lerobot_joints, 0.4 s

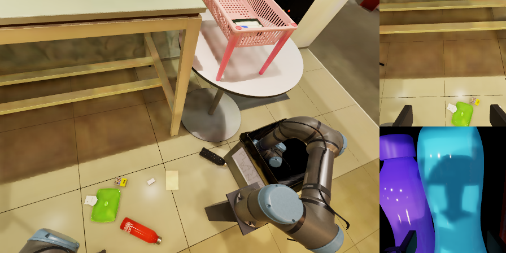R joints -143 -185 -80 -27 96 -54, 185 -809 86, -13 35 -93, -3 -94 -35, 82. L joints -46 -53 -110 -86 72 41, 371 439 1053, 48 0 -88, -2 -100 -1, 88. Camera 86 -14 1394, 40 -29 -87, -34 -93 15
{"right_j1.pos": -143.2, "right_j2.pos": -185.3, "right_j3.pos": -80.0, "right_j4.pos": -27.4, "right_j5.pos": 95.5, "right_j6.pos": -54.1, "right_grip.pos": 93, "left_j1.pos": -46.2, "left_j2.pos": -53.3, "left_j3.pos": -109.7, "left_j4.pos": -86.2, "left_j5.pos": 72.1, "left_j6.pos": 41.2, "left_grip.pos": 100}

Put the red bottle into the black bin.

{"right_j1.pos": -143.3, "right_j2.pos": -172.1, "right_j3.pos": -93.8, "right_j4.pos": -24.7, "right_j5.pos": 95.6, "right_j6.pos": -55.0, "right_grip.pos": 100, "left_j1.pos": -46.2, "left_j2.pos": -53.3, "left_j3.pos": -109.7, "left_j4.pos": -86.2, "left_j5.pos": 72.1, "left_j6.pos": 41.2, "left_grip.pos": 100}
